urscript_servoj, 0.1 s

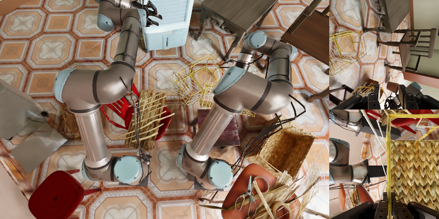R joints 64 -55 72 -54 -98 83, 462 -329 621, -77 21 -60, 58 -15 -80, 7. L joints 91 -54 60 -108 -150 160, 769 124 818, 12 -86 -49, 18 -47 87, 37. Camera -22 58 1471, 38 0 -93, 6 -100 2
servoj([1.1169, -0.9520, 1.2558, -0.9465, -1.7171, 1.4531]) # right
rq_move(234) # right
servoj([1.5882, -0.9382, 1.0456, -1.8882, -2.6131, 2.7863]) # left
rq_move(148) # left

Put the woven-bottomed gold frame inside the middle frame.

servoj([1.1212, -1.0497, 1.3261, -1.0901, -1.6892, 1.4280]) # right
rq_move(255) # right
rq_move(150) # left
